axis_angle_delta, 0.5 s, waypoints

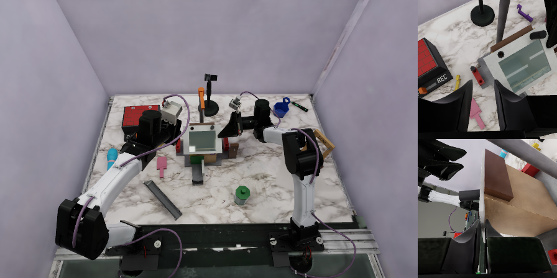R 402 -29 159, -9 100 -3, 44 2 -90, 5. L 375 154 225, 80 -40 -44, -46 -89 -4, 33. Camera -158 45 954, 56 -2 -83, -2 -100 2

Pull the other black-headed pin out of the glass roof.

right position: 0.0 0.0 0.0; rotation: 0.03 0.70 -0.71 0.1; gripper: 0.0
left position: -2.6 -9.0 3.2; rotation: -0.28 -0.27 0.92 34.8; gripper: 3.4
